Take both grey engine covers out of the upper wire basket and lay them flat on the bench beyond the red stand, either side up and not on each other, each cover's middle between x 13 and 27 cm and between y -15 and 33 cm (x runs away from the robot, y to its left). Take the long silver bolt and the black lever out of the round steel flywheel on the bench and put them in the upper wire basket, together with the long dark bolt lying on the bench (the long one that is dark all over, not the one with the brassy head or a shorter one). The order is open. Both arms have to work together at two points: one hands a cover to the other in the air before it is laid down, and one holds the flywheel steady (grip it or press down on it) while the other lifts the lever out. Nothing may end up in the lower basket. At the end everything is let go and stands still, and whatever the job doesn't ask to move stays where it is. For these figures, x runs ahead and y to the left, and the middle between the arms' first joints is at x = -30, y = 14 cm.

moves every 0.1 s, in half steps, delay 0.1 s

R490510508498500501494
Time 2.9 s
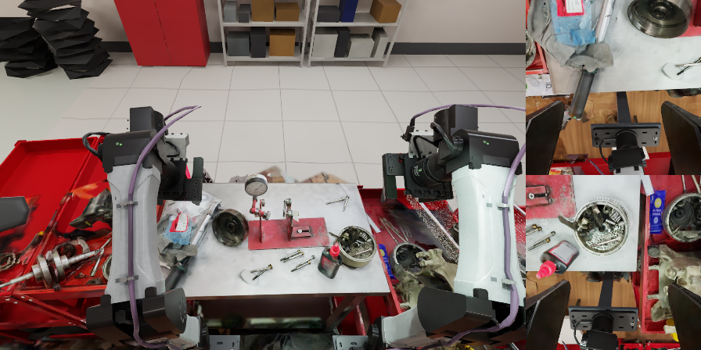C549 R581627345499588547600502498087 L446629344502590544600499498087

R480520519498502501494
R467536535496502500482
R455546548496504500485
R455548555497508499491
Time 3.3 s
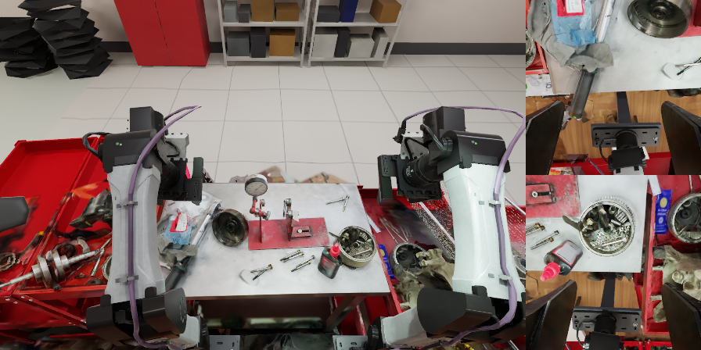C549 R576632348498590544600502500067 L446629344502590544600499498087

R457550558497510499483
R457548560499512498483
R454548564499512498490
R467536548500512500500
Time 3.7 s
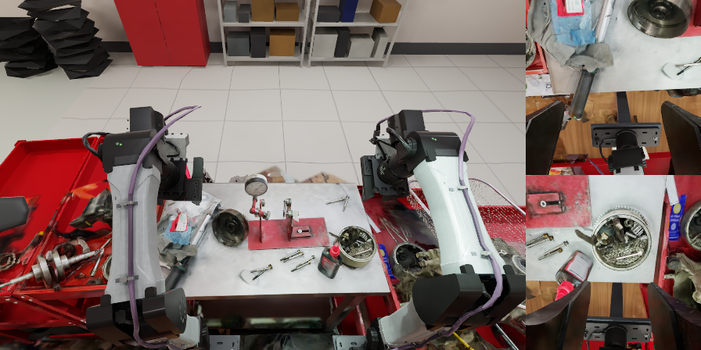C549 R568640356499591541600502499050 L446629344502590544600499498087

R467538548500512500488
R466542548497512499488
R455550555496510500493
R464542545496508500500
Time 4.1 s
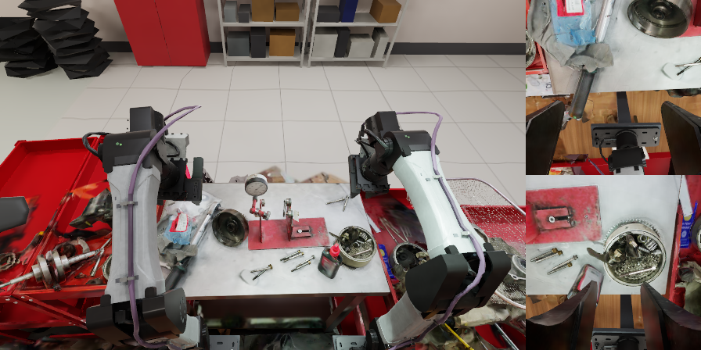C549 R563646362500592539600502497038 L446629344502590544600499498087

R466538548497510499492
R463534552501510497492
R454538562499510498495
R463526552502508499500
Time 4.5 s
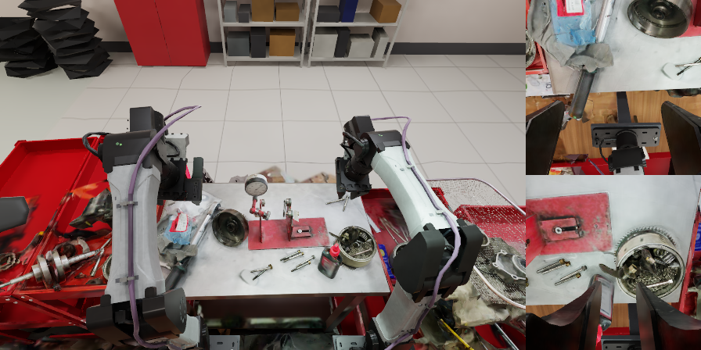C549 R555656368501594533600500495030 L446629344502590544600499498087

R466524555502510499500
R466526555502510499500
R455534565500510500500
R464530549497508499500
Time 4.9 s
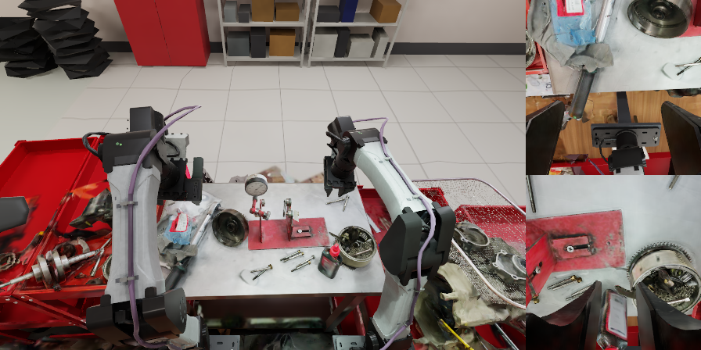C549 R551661375502595531600500492030 L446629344502590544600499498087

R462534545497508499500
R462534545497510499500
R454540551495510498500
R463534536493508499500
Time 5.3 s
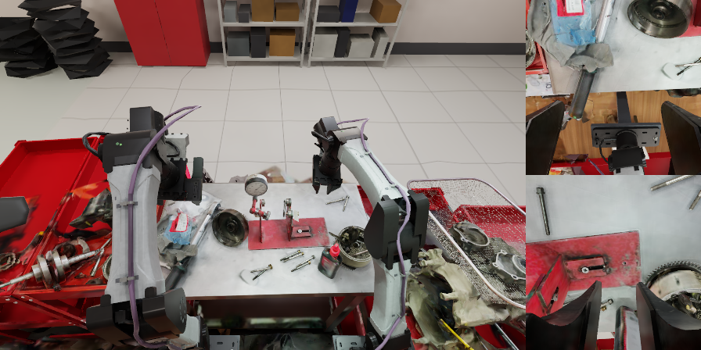C549 R544668383502595530599501490030 L446629344502590544600499498087

R460542523490508497500
R458542515488508496500
R447546519490510496500
R460540507490508496500
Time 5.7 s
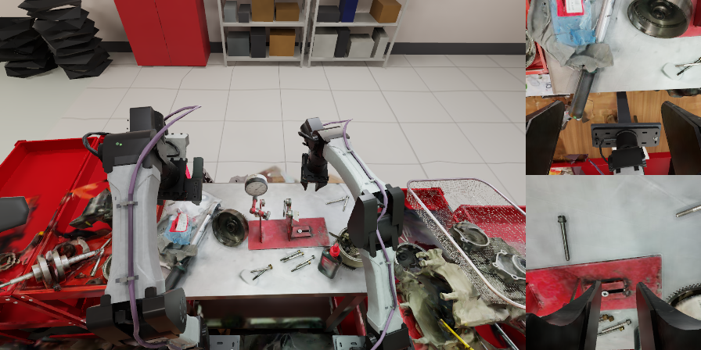C549 R535676392502596530599502487030 L446629344502590544600499498087

R458546487487508494500
R452542478490508496500
R441544483494508496500
R449536486494508496500
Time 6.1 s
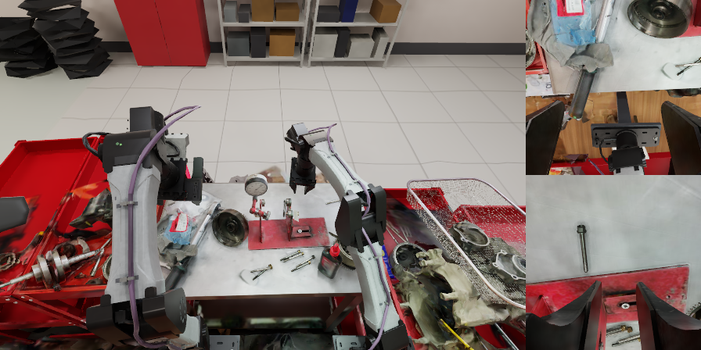C549 R527683391503597526599501486030 L446629344502590544600499498087

R461544490496508495500
R474546495499508496500
R480546499500508496500
R481546497499506496500
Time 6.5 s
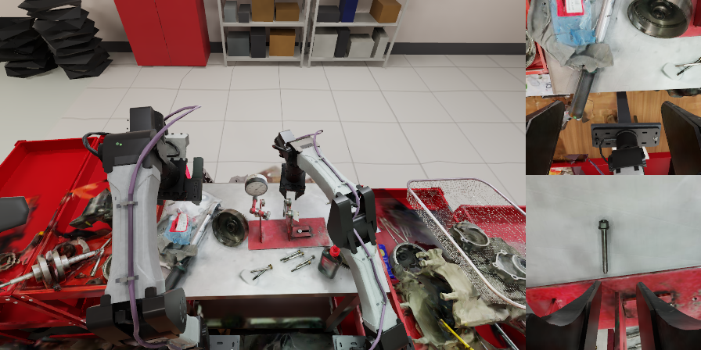C549 R521688389504597524599500484030 L446629344502590544600499498087

R480540499
R488534498
R497538497496504495500
R502540495496504495500
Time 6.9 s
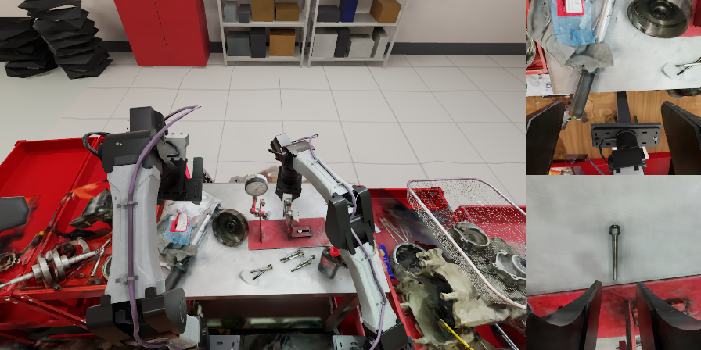C549 R519690390503597526599501484030 L446629344502590544600499498087

R502542495496504495500
R503542497496502495500
R502536499
R502534499
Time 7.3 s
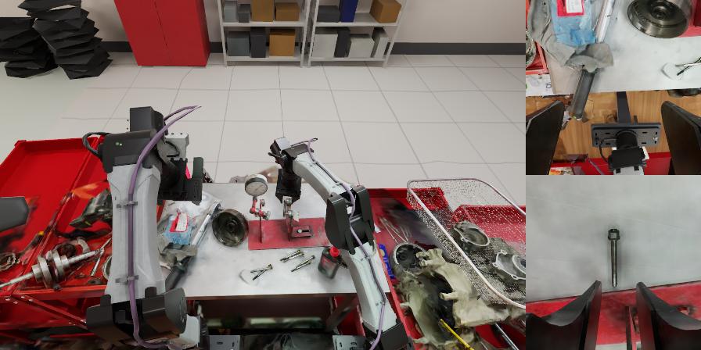C549 R519694390503597525599501483030 L446629344502590544600499498087

R505532496496502495500
R503524497496502495500
R503522497496502495500
R504522494495502493500
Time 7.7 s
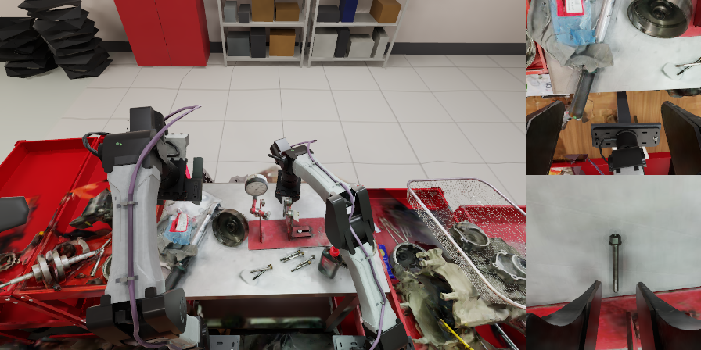C549 R519695390503597526599501483030 L446629344502590544600499498087

R504520494496502495500
R505520496496502495500
R505518496496502495500
R504518494496502495500
R504518494496502495500
R504520494496502495500
R504518494496502495500
R504518494496502495500
R504520494495502493500
R504520494495502493500
R502532495496502495500
R500538496496502495500
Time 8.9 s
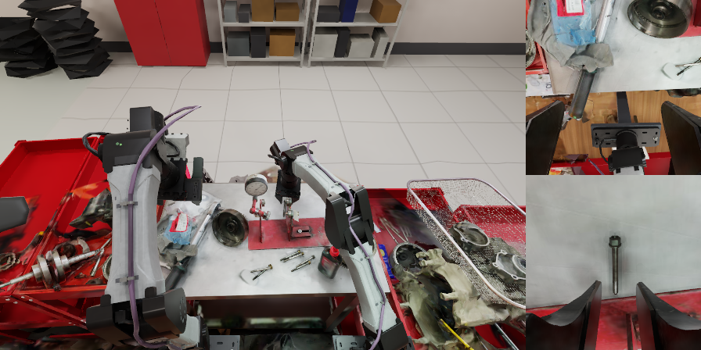C549 R519696390503597526599501483030 L446629344502590544600499498087

R500544496496502495500
R500540496496502495500
R500540494496502495500
R500540494496502495500
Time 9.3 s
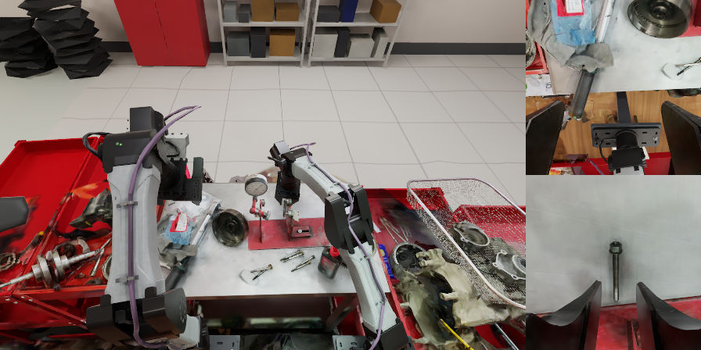C549 R518698391503597526599501483030 L446629344502590544600499498087

R500542494496502495500
R498542494496502495500
R498544494495502493500
R499538492495502493500
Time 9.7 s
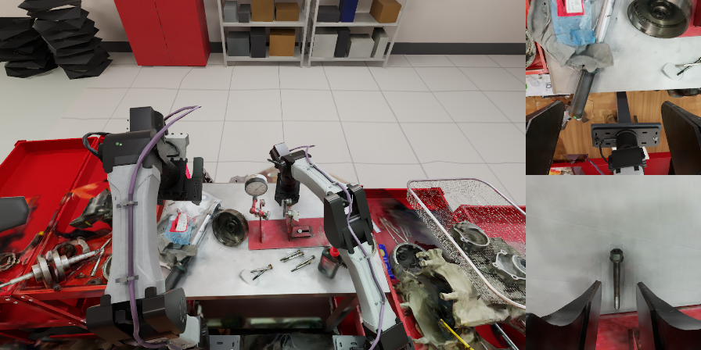C549 R518701391503596526599502483030 L446629344502590544600499498087

R501532491495502493500
R501526491496502495500
R501524491496504495500
R503524490496504495500
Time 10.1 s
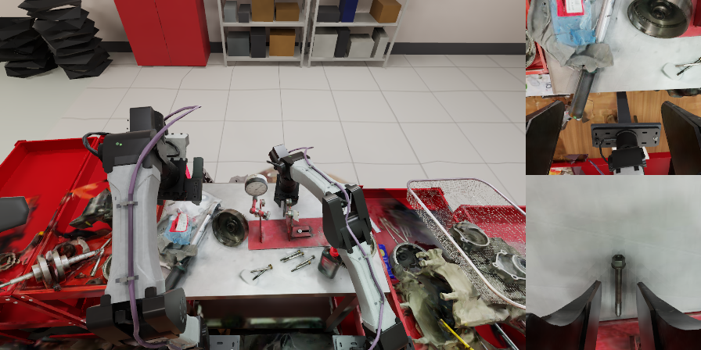C549 R518702391503596526599501483030 L446629344502590544600499498087

R503522490496502495500
R503522490496502495500
R503518490496502495500
R501518491496502495500
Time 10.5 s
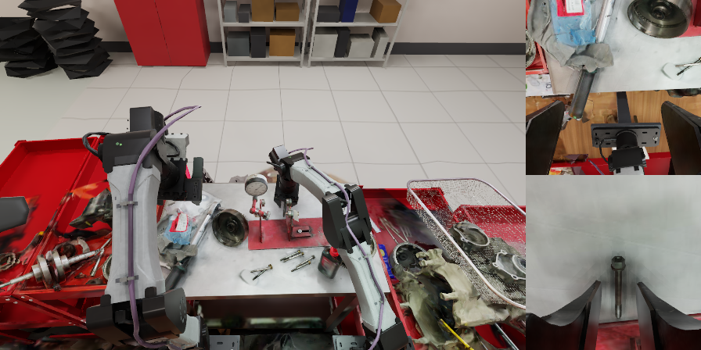C549 R518703391503596526599501483030 L446629344502590544600499498087

R503516490496502495500
R503516490496502495500
R503518490496502495500
R503516490496502495500
R503516490496502495500
R503516490496502495500
R503516490496502495500
R503516490496502495500
R503516490496502495500
R501518491496502495480
R501520491494500496480
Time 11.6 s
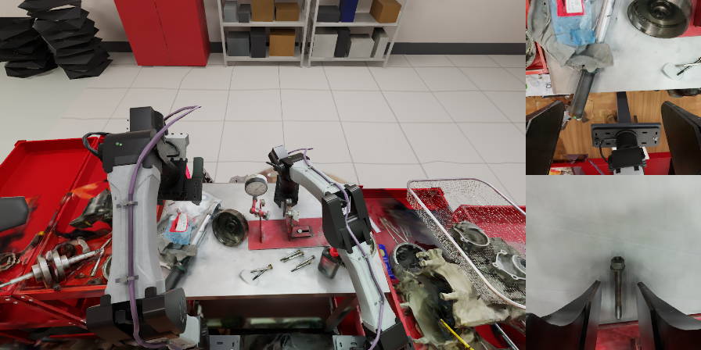C549 R518703391505596527598500482022 L446629344502590544600499498087

R501520491495500498488
R498520490
R496520491
R498520490
R498516490494500500489
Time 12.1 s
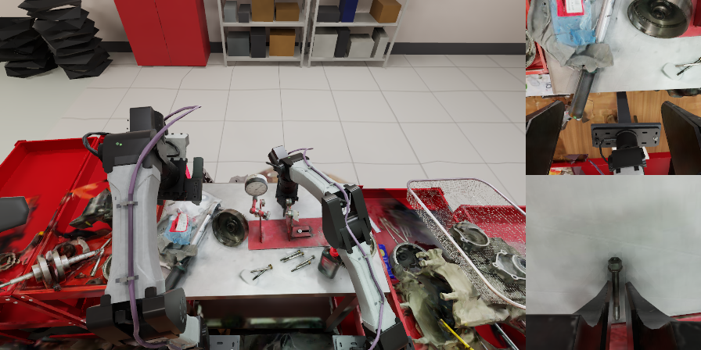C549 R519703391506596527598499482011 L446629344502590544600499498087

R496512491494500500489
R496512491494498500495
R496512491494498500495
R496512491494498500495
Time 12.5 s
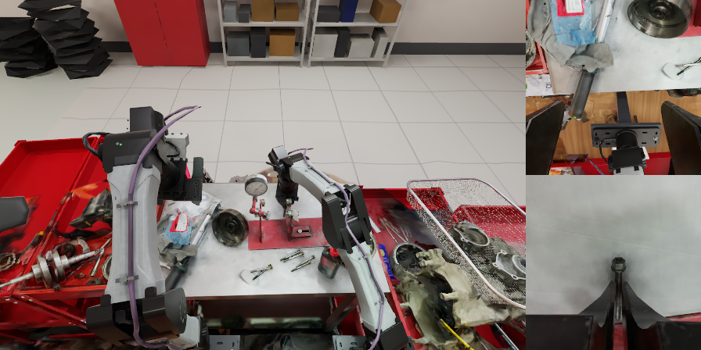C549 R519703391506596527598499482005 L446629344502590544600499498087

R496512491
R496512491
R496512491
R495512493
R495510493
R496510495
R498512494
R498510494
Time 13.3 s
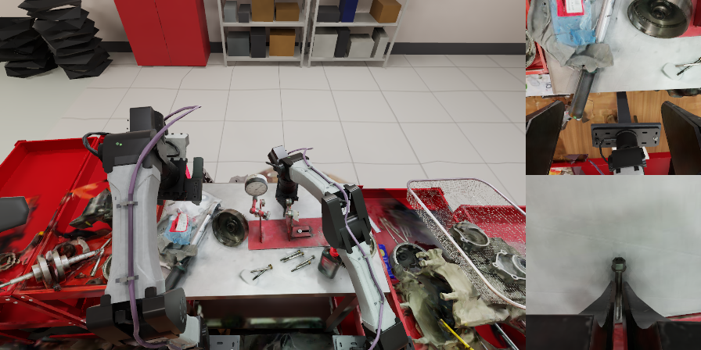C549 R519703391506596527598499482005 L446629344502590544600499498087

R498512494
R498510494
R498510494
R498510494
R498510494
R498494494
R498476494
R498434494500500500495
R500394494503500503495
R527362493509506505495
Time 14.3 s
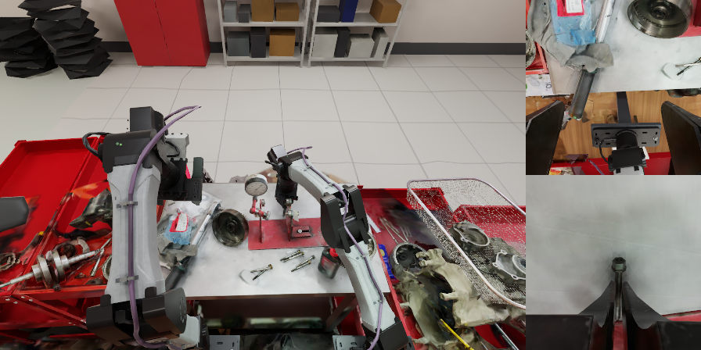C549 R518700391506597525598498482005 L446629344502590544600499498087

R557346492512510508495
R556368488511510506495
R572370493514514507495
R581384493516516507495
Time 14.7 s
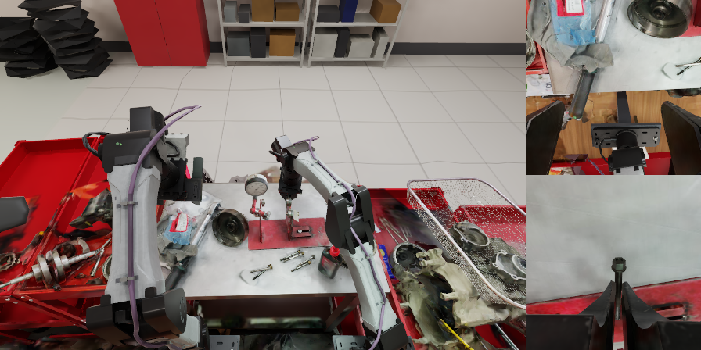C549 R522688391505596527598501479005 L446629344502590544600499498087

R591396485514516507495
R572408491514514507495
R568402498518514508495
R569398500521514509495
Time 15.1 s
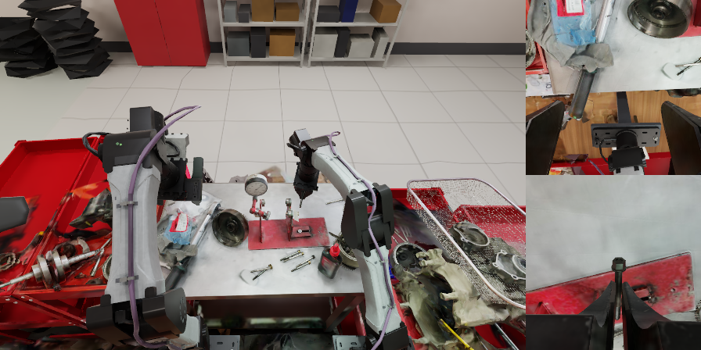C549 R533683388507596526596501471005 L446629344502590544600499498087

R582396495521514509495
R568402498521512509495
R571400500523512508495
R572402497522512506495
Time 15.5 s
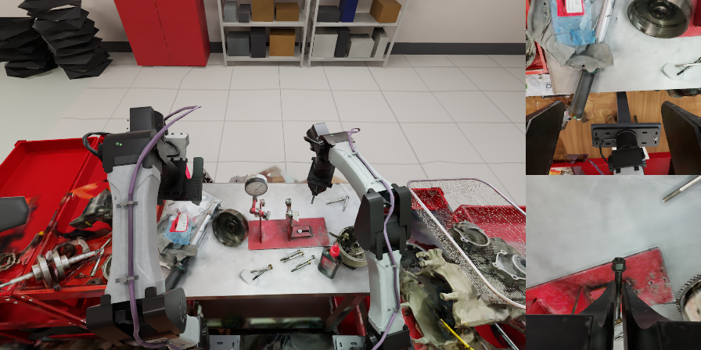C549 R545676388506596528593504463005 L446629344502590544600499498087

R581402491520514507495
R569408494520510507495
R574406490520512507495
R573408484519510505495
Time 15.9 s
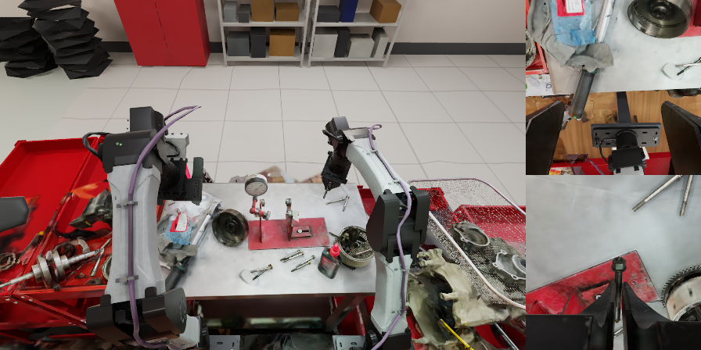C549 R554671388506595531590508457005 L446629344502590544600499498087

R581404481520512507495
R568412481519510505495
R571412478519512503495
R571412474519512503495
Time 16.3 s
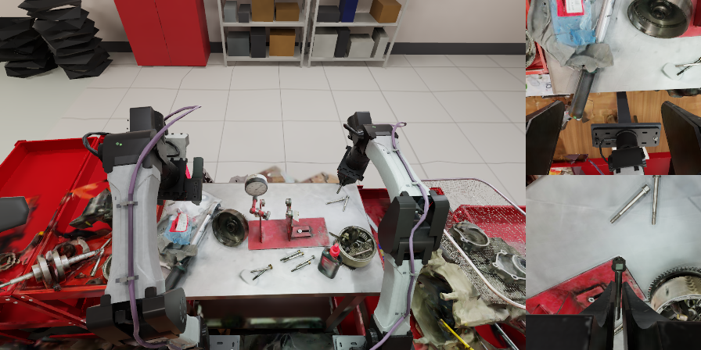C549 R566664389506593535585513450005 L446629344502590544600499498087

R581410470519514505495
R569414472519510503495
R571414472519512503495
R570414470519512503495
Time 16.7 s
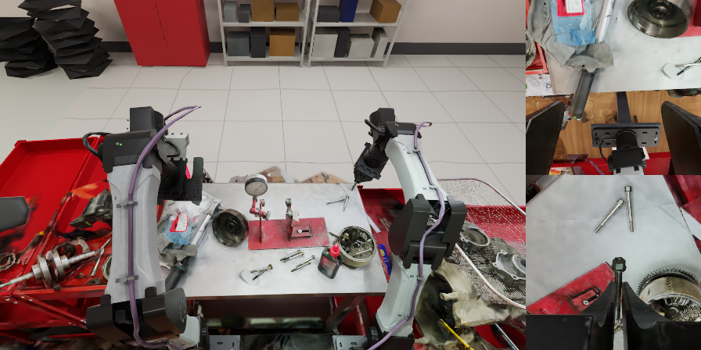C549 R577660387507593537581516443005 L446629344502590544600499498087

R579408471521514504495
R565408474522510502495
R568400477524512501495
R568394477526512500495
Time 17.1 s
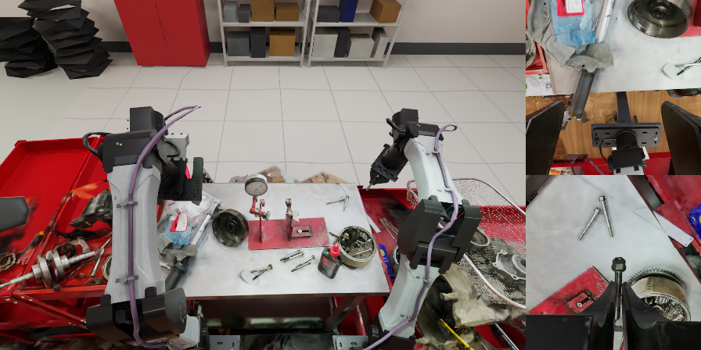C549 R587659384507593536575518437005 L446629344502590544600499498087

R576390476529514501495
R564402477525512498495
R566406471523512499495
R566406471525512498495
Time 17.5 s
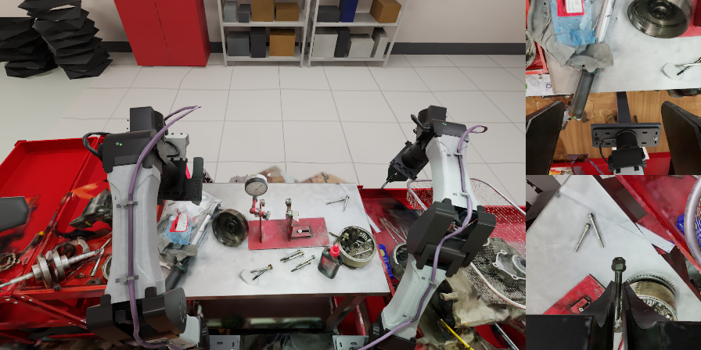C549 R600653383509592539568523430005 L446629344502590544600499498087

R575404472526516500495
R563414475523512497495
R567420473521514498495
R566434471515514500495
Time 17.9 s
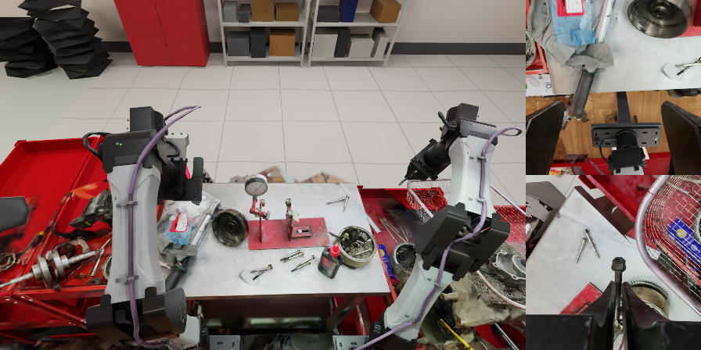C549 R611647380512589544561529426005 L446629344502590544600499498087

R576442469514518503495
R565456474512514502495
R563476468504516505495
R559488465501518508495
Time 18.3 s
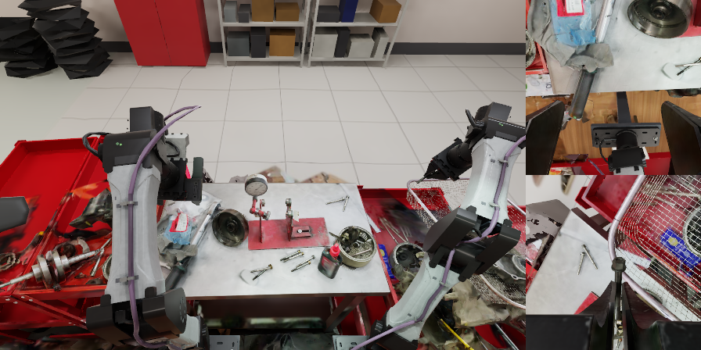C549 R622644378514588545554532422005 L446629344502590544600499498087

R569494464499522509495
R551488467500518506495
R540502465496518506495
R524516464490516508495
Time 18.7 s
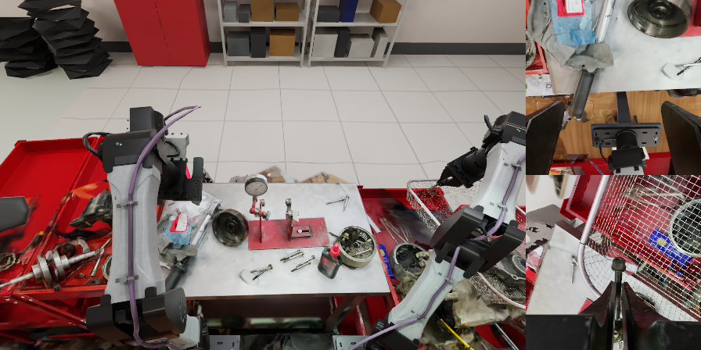C549 R632649374513591540544530416005 L446629344502590544600499498087

R524532464487518510495
R526554464482518509495
R529564460482518509495
R526558464485516506495
